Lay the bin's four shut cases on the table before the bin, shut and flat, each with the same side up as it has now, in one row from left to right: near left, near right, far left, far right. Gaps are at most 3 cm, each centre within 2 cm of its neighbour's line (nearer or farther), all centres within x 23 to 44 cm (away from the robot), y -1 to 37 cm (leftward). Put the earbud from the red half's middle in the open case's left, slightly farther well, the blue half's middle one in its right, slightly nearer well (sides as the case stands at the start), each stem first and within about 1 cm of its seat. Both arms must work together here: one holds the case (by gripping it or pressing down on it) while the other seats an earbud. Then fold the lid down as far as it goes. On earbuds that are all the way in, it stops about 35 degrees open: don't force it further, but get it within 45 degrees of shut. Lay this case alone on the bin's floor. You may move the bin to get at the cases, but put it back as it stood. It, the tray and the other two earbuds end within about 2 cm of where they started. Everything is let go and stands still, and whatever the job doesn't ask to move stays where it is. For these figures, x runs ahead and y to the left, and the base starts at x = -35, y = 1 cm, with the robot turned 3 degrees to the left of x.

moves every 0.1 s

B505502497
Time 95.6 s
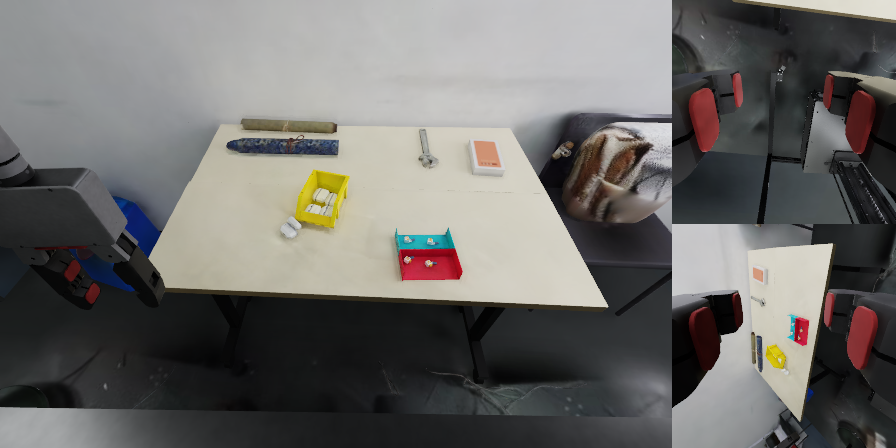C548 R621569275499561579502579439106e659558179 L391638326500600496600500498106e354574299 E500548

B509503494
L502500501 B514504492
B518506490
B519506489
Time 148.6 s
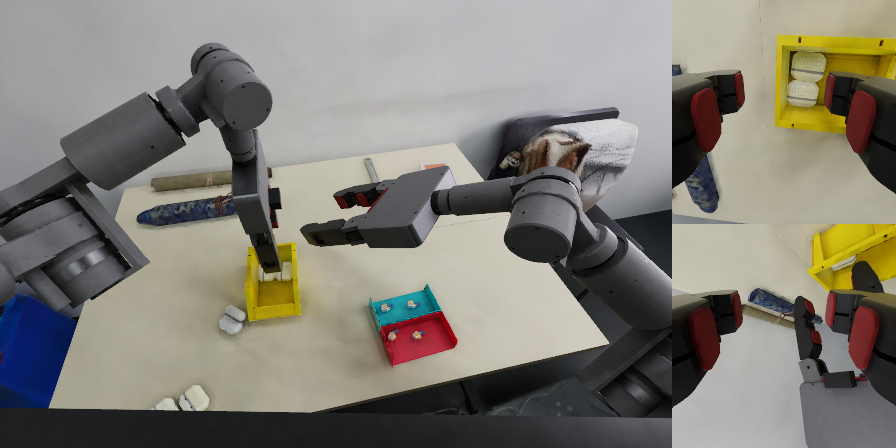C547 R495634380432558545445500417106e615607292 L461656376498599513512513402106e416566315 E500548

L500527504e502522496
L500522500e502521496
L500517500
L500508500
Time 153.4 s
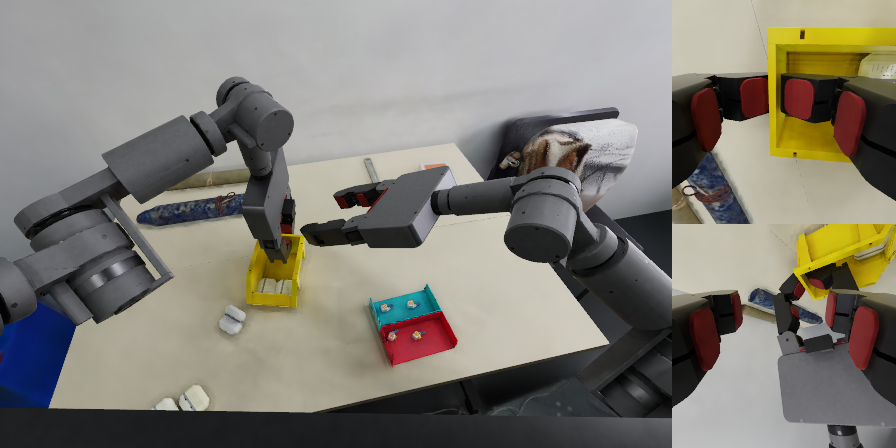C547 R495634380432558545445500417106e615607292 L467668384501599515487515402001e424568313 E500548

L503501502
L502500502e508490499
Le505493499
Le504495499
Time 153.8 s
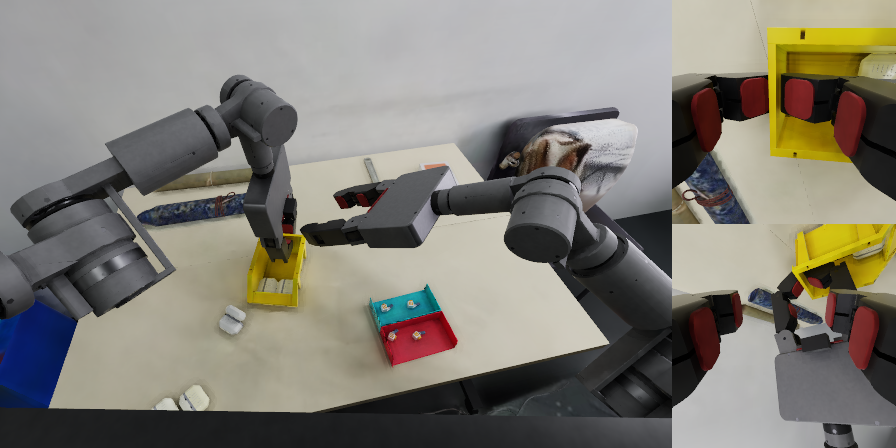C547 R495634380432558545445500417106e615607292 L468668385502599514487514402001e427564313 E500548

Le504497499
L500499500500500500540e503495500
L500498500500500500540e503493500
L500496500500500500540e503494500
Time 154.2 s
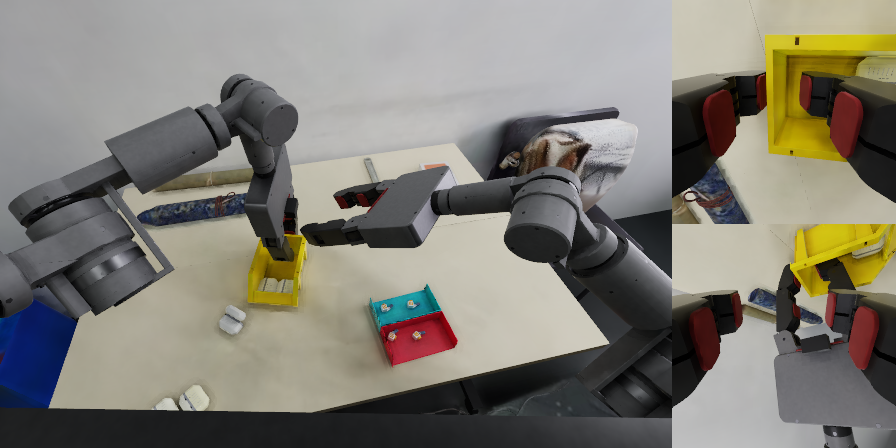C547 R495634380432558545445500417106e615607292 L469667385502599514487514402040e427563313 E500548

L499495500500500500540e504494499
L499495500500500500540e504493499
L500495500500500500532e504493499
L500495500500500500530e505493499
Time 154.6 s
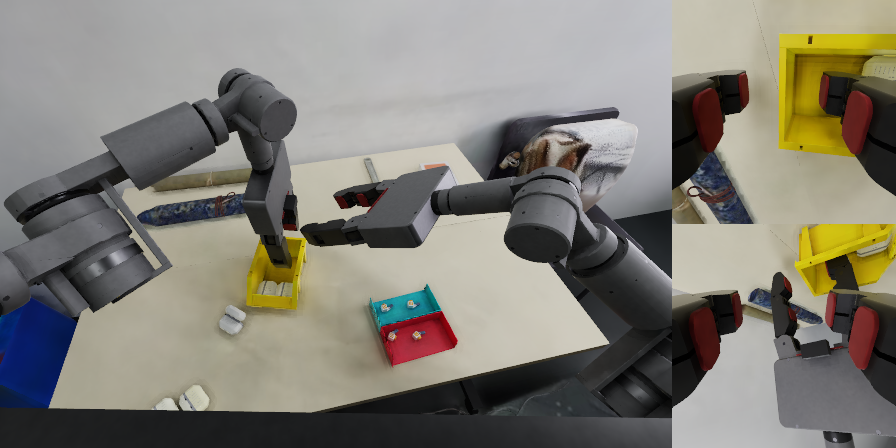C547 R495634380432558545445500417106e615607292 L468665385502599514487514402101e426562313 E500548

L500495500500500500511e505493499
L500492500e505491499
L500488500e506488499
L500483500e507485498
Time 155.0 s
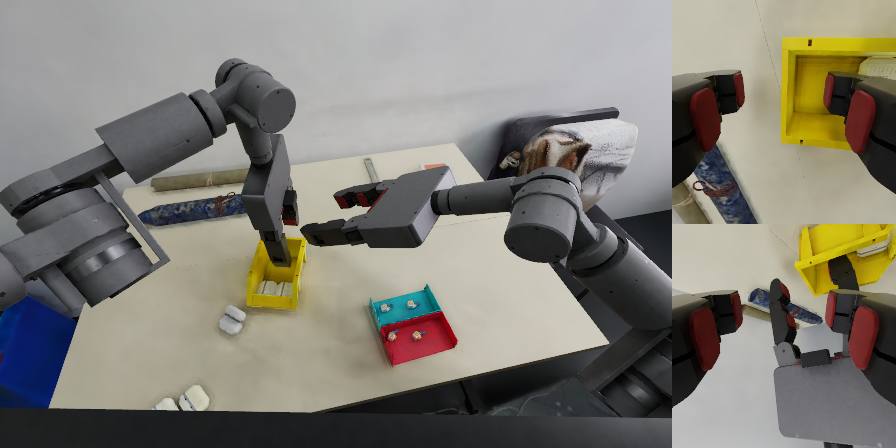C547 R495634380432558545445500417106e615607292 L468661385502599514487514402106e426559313 E500548

L500480500e508482498
L498474493498500501500e503482499
L496469486e500483500
R498505499500501501500 L492479468495500501500e481506505
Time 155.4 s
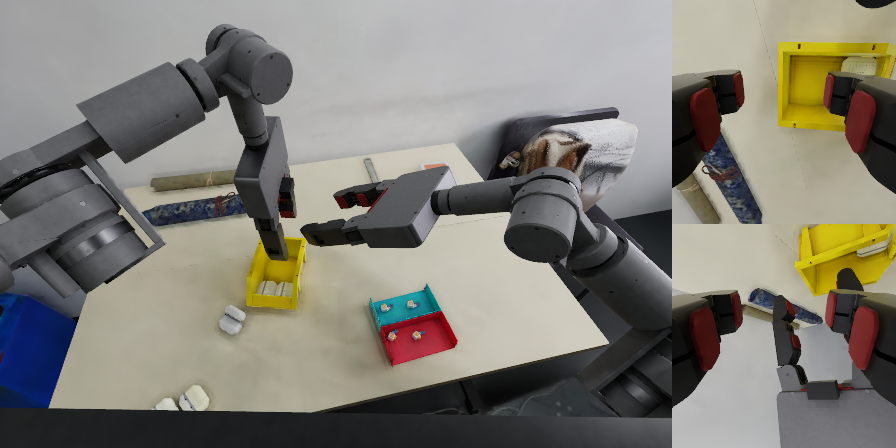C547 R495634380432557545445500417106e615607292 L468650380501599512487512402106e425555314 E500548

R496511497500502501500 L485494452491500501500e476520506
R492520495500504500500 L483502443490500501500
R488525493500505500500 L483504442490500502500
R489522494500503500500 L486505454492500502500
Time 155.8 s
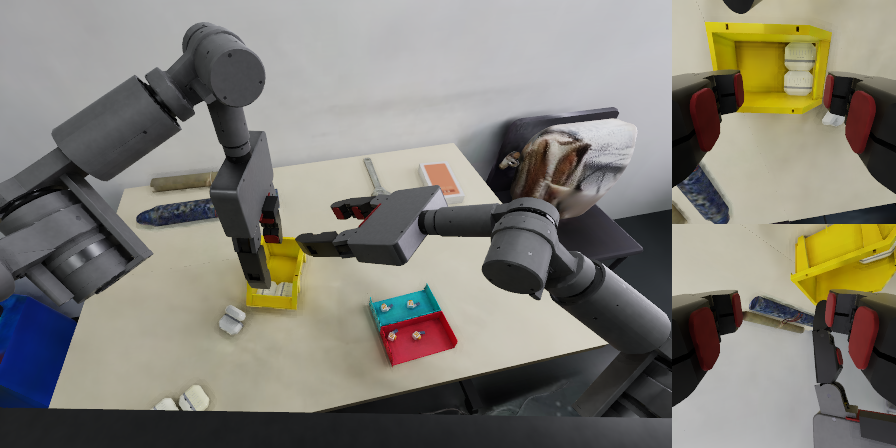C547 R492643378434557549440500420106e612613287 L461650359499600499487499401106e417564315 E500548

R493515496500502500500 L491503469495501501500
R496507498 L496502485
R499502500 L499501495
hold
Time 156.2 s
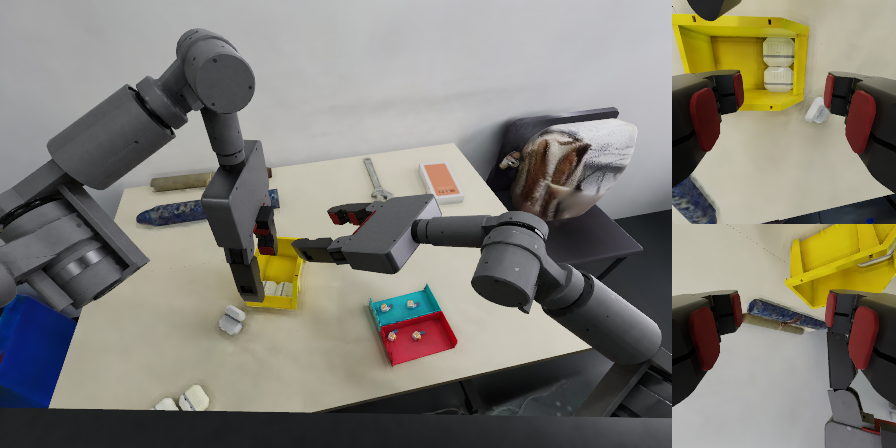C547 R490645377435557550439500421106e611615285 L459650353499600496487495401106e415567315 E500548

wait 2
L500510496498499500500
L500520493497498500500
R498505500 L500528491497498500500
R495510501500498500500 L501531490496498500500
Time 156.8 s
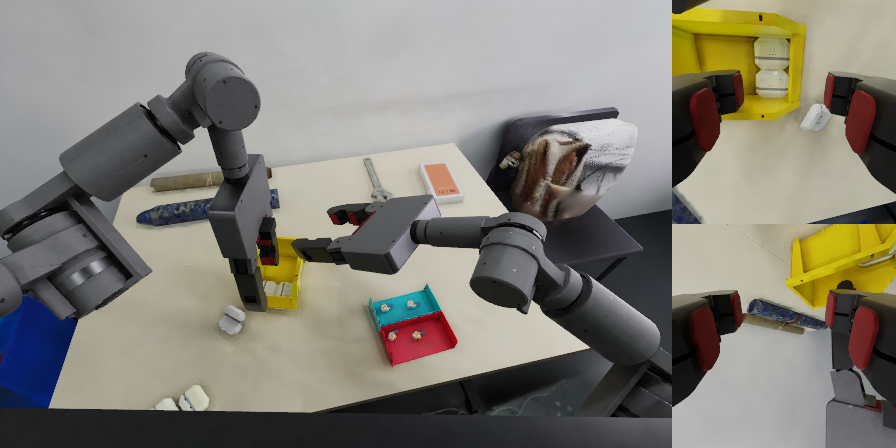C547 R490646378434557550440500420106e610615285 L460659350499600491489491401106e415571315 E500548

R494514502 L500528492497498501500
R493515502500498500500 L500523495
R497513501 L501517497
R500508500 L500513499
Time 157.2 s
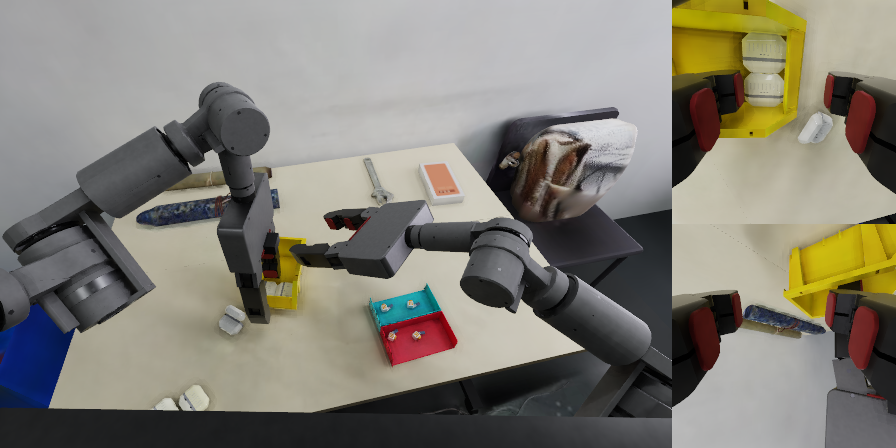C547 R488651379433557548441500419106e610615284 L460668348499599490491490401106e415576313 E500548

R501506499 L500510500
R501507499 L500509499
R501507499 L500508499
R501506500 L500508499
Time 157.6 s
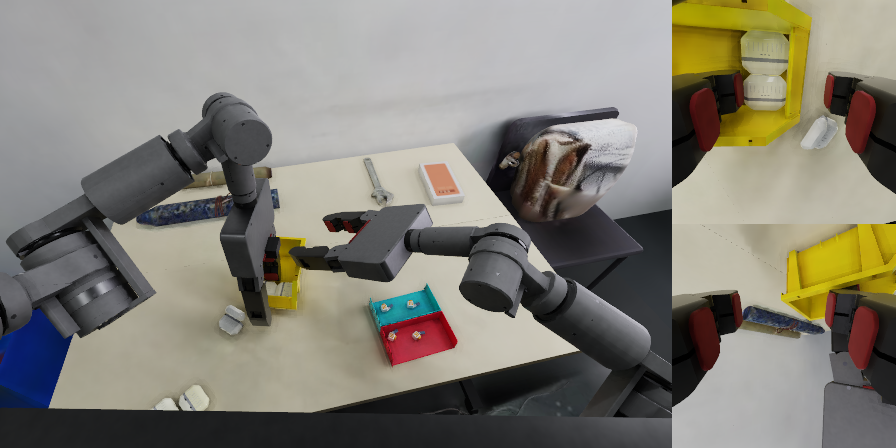C547 R488653378433556548441499419106e611616283 L460671349498599490491490401106e415578313 E500548

R501506500 L500506500
R501506499 L500504500
R501505499 L500502499
R501504499
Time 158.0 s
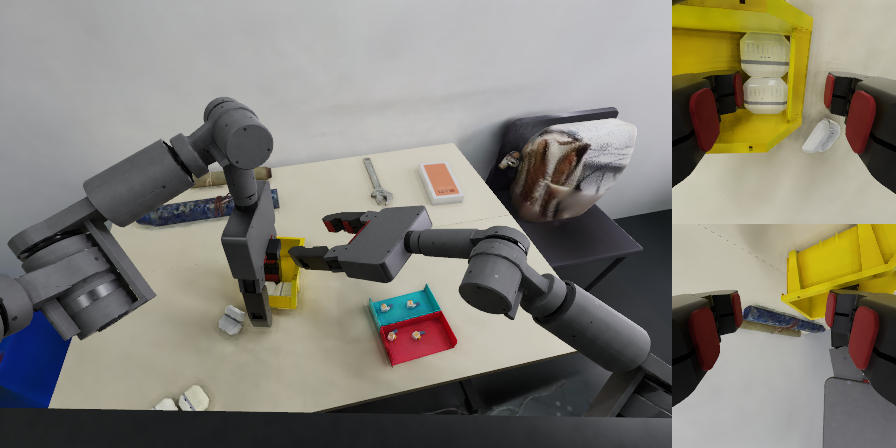C547 R487653378432555548441498419106e611617282 L460672349498600490491490401106e414579313 E500548

R502503500
R502503500
R502504499
R501503499
R501503499
R502503499
R502503500
R501503500
R501503499
R502504499
R502503499
R501503500
R501503500
R502503499
R502503499
R501503499
R501503499 L500500499
R502503500 L500500498
R502504500 L500500497
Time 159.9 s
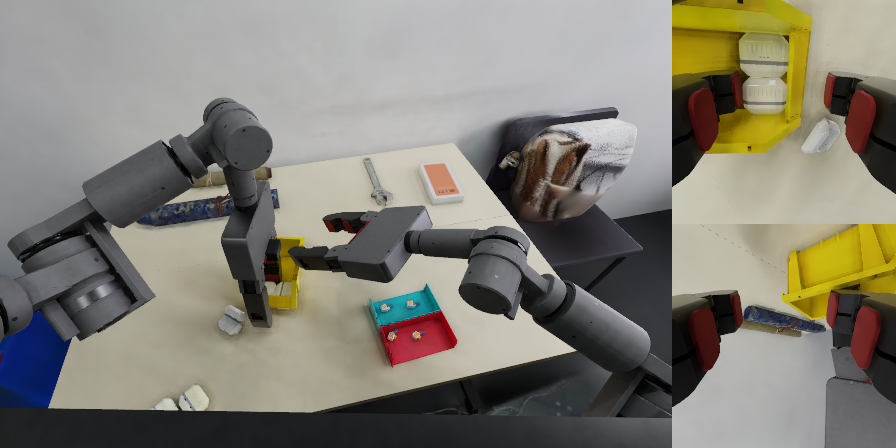C547 R487653378432555549441498419106e611617282 L460672348499600490491490401106e414579313 E500548

R501503499 L499500495
R501503499 L499500495
R502503499 L499500496
R502503499 L499497495
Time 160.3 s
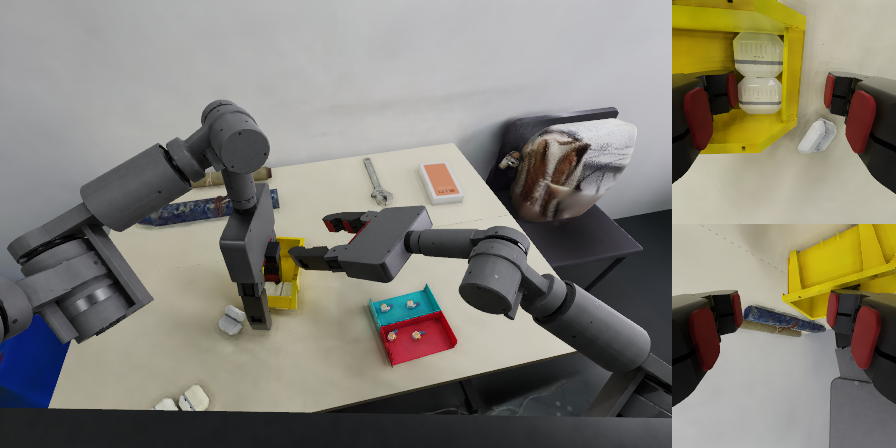C547 R487653378432555549441498419106e611617282 L460672347499600490490490401106e413580312 E500548

R501503499 L499494494
R501503500 L499491493
R502504500 L499489493
R502504499 L498489492
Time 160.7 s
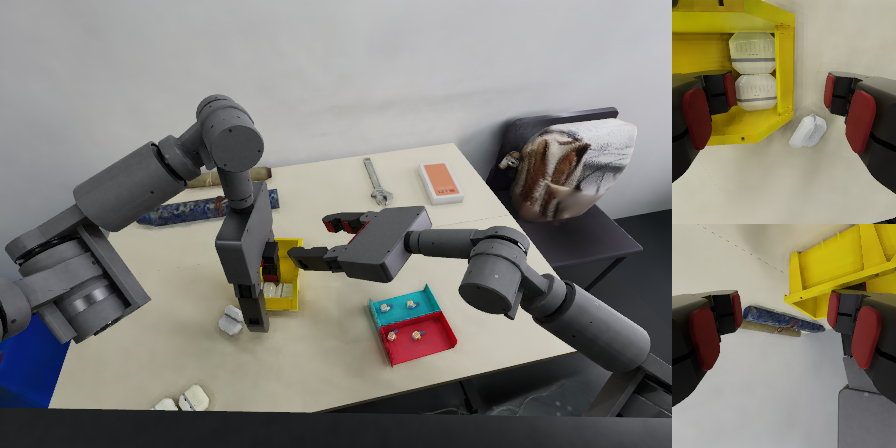C547 R487653378432555548441498419106e611617282 L460669344498600491490490401106e412581312 E500548

R501503499 L499489492
R501503500 L499490492
R502503500 L498491492
R502503499 L498493491
